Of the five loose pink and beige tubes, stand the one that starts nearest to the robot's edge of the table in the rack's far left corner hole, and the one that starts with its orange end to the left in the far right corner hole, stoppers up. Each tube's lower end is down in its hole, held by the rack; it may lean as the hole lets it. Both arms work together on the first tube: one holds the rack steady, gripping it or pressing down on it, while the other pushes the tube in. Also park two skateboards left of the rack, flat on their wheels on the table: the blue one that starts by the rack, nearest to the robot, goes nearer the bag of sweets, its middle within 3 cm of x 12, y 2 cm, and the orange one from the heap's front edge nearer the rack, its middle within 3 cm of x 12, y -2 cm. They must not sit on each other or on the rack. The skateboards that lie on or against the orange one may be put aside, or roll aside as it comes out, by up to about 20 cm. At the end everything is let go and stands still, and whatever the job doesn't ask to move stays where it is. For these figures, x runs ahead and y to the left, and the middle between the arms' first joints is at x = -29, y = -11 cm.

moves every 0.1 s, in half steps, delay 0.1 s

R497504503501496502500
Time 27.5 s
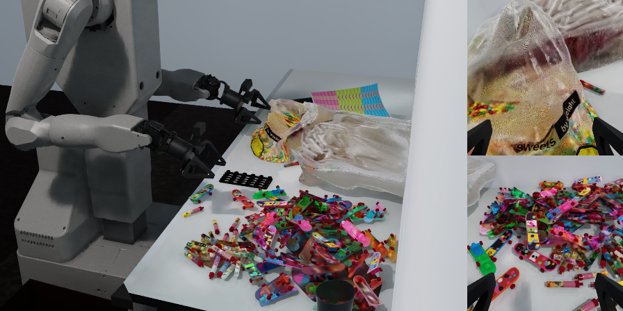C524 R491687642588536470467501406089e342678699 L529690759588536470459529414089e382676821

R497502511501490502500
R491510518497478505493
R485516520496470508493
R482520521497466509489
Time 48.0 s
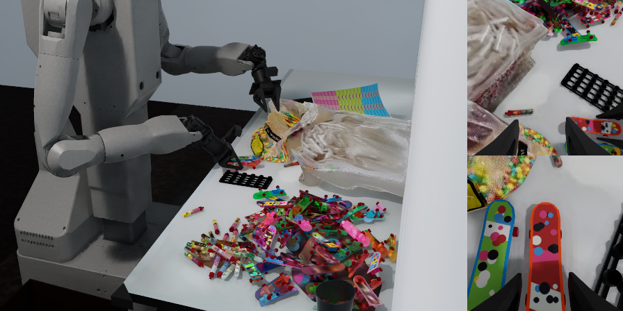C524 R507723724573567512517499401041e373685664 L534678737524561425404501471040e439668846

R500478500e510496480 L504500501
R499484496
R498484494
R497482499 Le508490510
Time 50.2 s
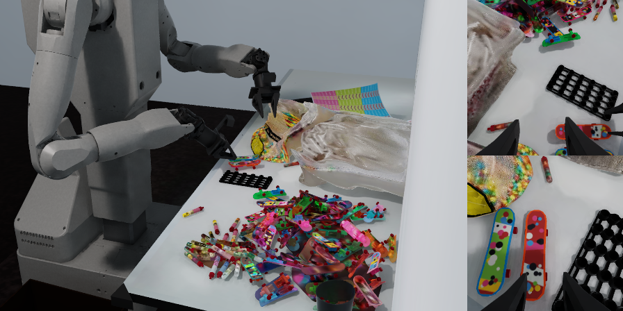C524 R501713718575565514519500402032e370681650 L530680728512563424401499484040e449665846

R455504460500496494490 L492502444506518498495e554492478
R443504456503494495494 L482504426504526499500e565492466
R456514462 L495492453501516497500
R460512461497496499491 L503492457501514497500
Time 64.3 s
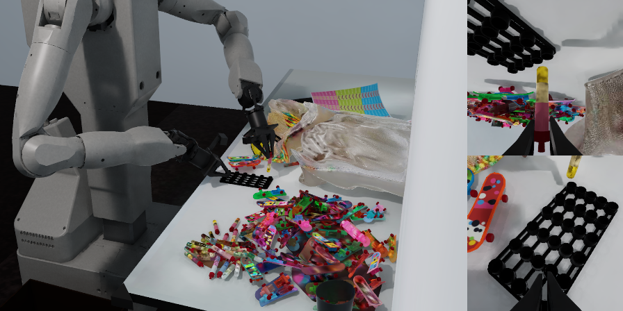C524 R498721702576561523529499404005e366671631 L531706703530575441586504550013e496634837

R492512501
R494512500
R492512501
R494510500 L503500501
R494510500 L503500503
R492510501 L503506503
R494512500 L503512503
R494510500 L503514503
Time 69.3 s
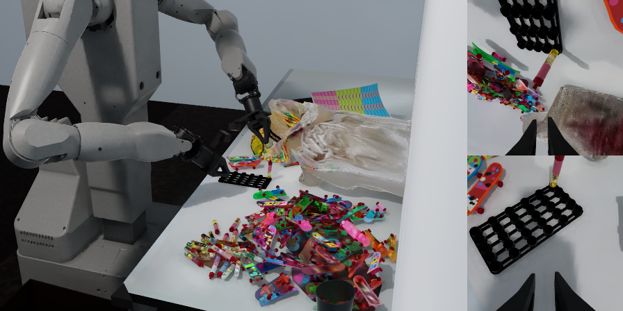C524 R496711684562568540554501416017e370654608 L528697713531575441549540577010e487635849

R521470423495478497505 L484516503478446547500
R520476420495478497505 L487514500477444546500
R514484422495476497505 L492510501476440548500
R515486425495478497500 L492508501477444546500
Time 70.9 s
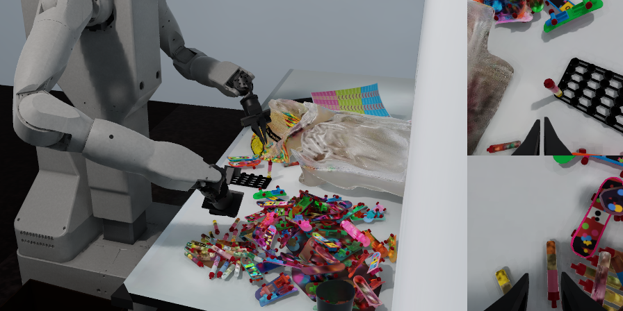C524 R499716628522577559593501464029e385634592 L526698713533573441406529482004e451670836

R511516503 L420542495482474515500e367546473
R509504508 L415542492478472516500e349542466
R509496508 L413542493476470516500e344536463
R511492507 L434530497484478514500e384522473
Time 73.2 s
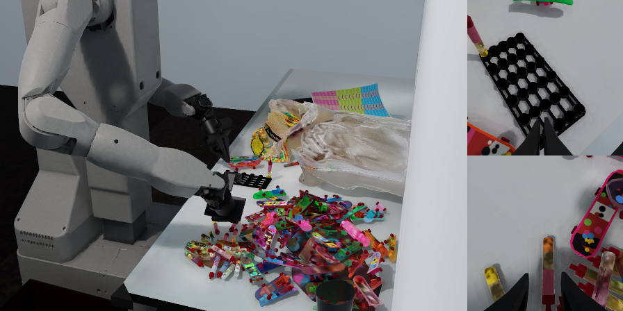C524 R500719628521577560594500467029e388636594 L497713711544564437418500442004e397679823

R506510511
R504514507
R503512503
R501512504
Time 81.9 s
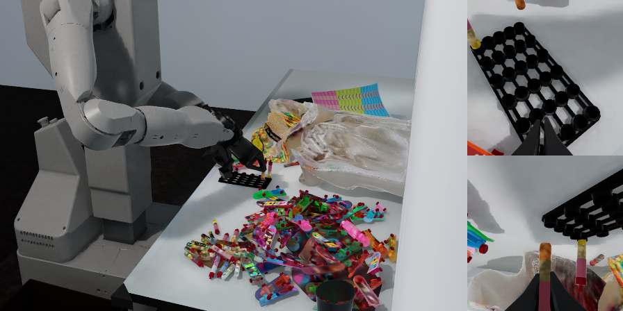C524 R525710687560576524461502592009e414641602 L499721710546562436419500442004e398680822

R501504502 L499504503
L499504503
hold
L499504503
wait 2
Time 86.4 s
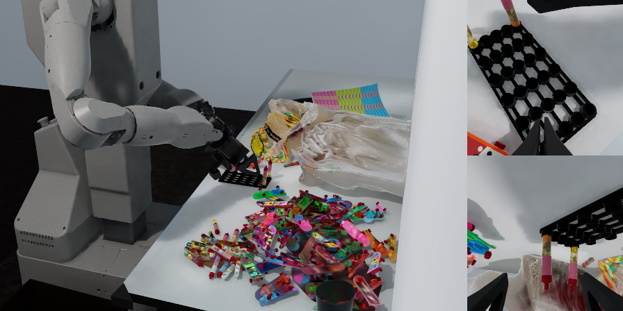C524 R516708685560576525461502592071e408638598 L498719711544566439419500442010e398680823

R475468489500500500514 L482422523494500496540
R490488489 L489448512494500496540
R499502492 L497464503494500496540
L500464500494500496526
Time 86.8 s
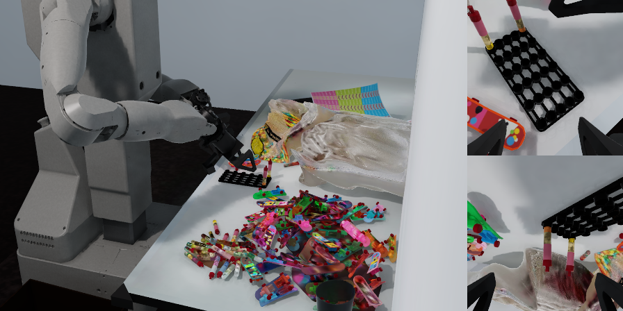C524 R512703683560576525460502592089e405635595 L494710716544566439419500442072e395677828

L501462497494500496510
L503464501494500496500
L502464499494500496500
L501466497494500496500
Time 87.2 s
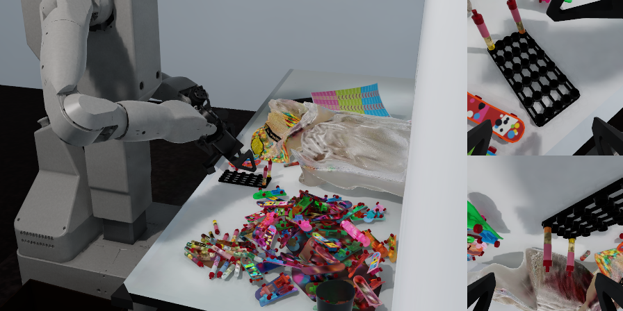C524 R512703683560576525460502592089e405635595 L493708717544565439419500442088e394676829

L503470495494500496500
L506474494494500496500e506500506
L508478493494500496500e508500506
L510476492494500496500
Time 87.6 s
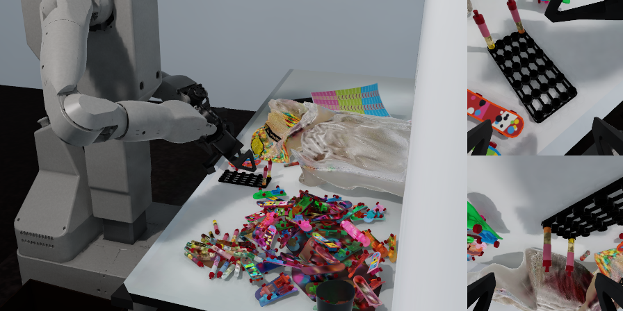C524 R512703684560576525460502592089e405635595 L492707718543566438419499442088e394675830

L509476491494500494500
L509476491494500494500
L506482494
L505488496
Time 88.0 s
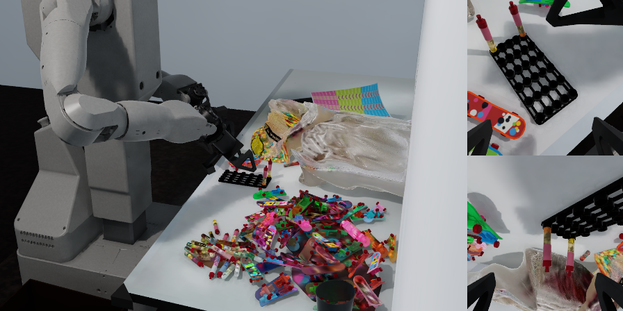C524 R512703684560576525460502592089e405635595 L492705718544564437419499442088e394675831

L503494497
L501496497
hold
hold
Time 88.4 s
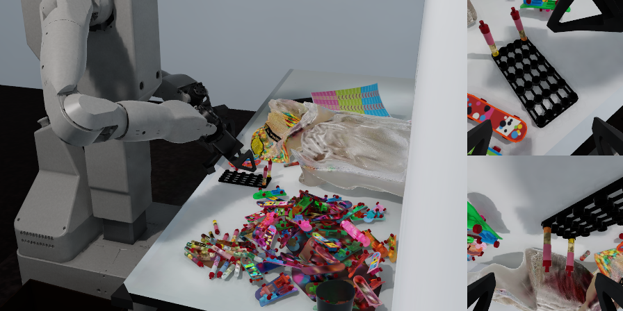C524 R512703684560576525460502592089e405635595 L493704718545563437419500442088e394675831

hold
hold
hold
hold
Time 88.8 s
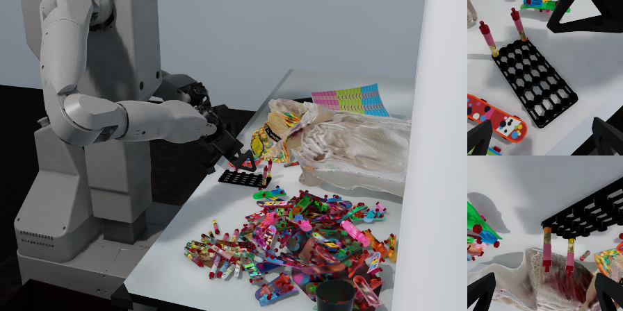C524 R512703684560576525460502592089e405635595 L493704718545563437419500442088e394675831

hold
hold
hold
hold
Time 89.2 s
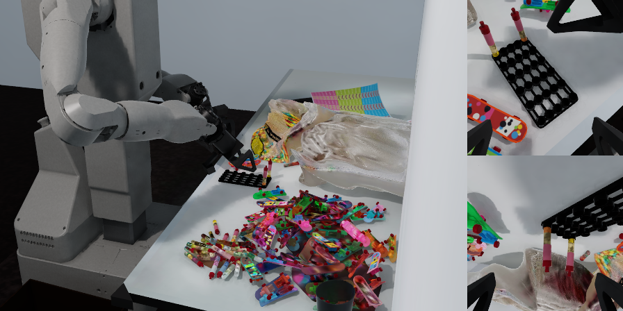C524 R512703684560576525460502592089e405635595 L493704718545563437419500442088e394675831

hold
hold
hold
hold
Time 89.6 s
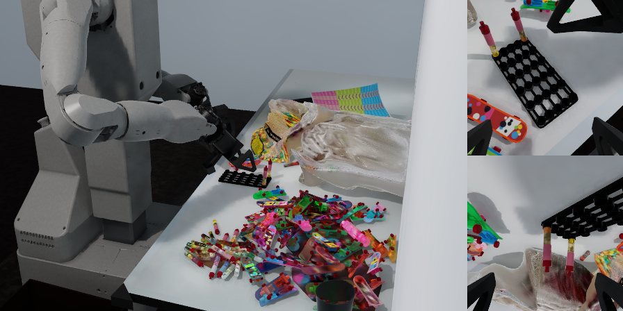C524 R512703684560576525460502592089e405635595 L493704718545563437419500442088e394675831

done
